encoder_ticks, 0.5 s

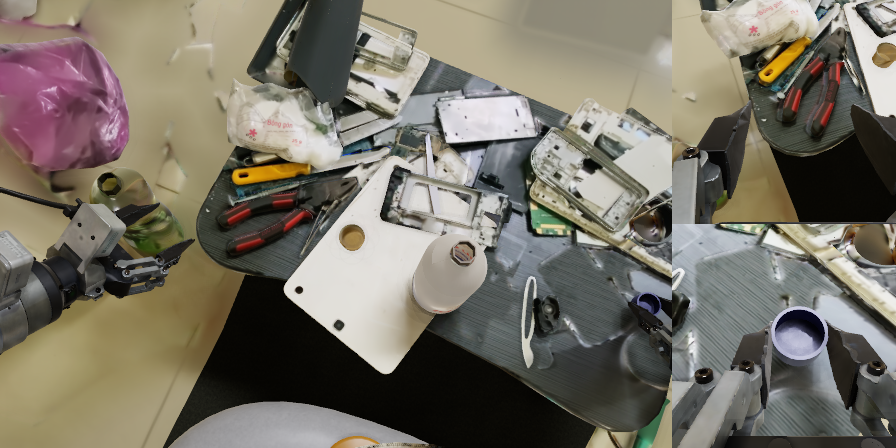R joints -82 28 30 107 45 -27 -26, 423 -283 338, 53 50 -69, 60 -79 -11, 31. L joints 120 -58 -71 -134 -35 29 30, 306 304 437, 71 -34 -61, -41 -91 3, 62. Camera 125 37 1235, 29 10 -95, 31 -95 0
1116,2365,2392,3269,2555,1739,1754,31,3410,1389,1238,518,1650,2382,2389,62

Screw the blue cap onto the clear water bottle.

1193,2427,2412,3316,2895,1593,1842,12,3377,1671,1183,595,1551,2383,2533,60
